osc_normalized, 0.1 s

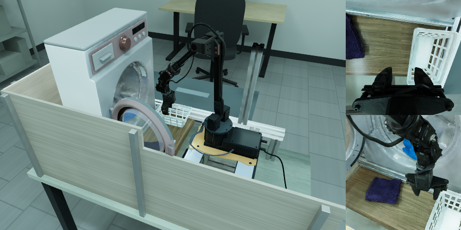R 232 -90 119, -2 -14 -99, 12 -98 14, 40. Camera -129 718 752, 31 -74 -60, -92 -39 0

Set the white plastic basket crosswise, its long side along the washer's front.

[-0.003, -0.017, -0.015, 0.003, 0.003, -0.018, -0.42]
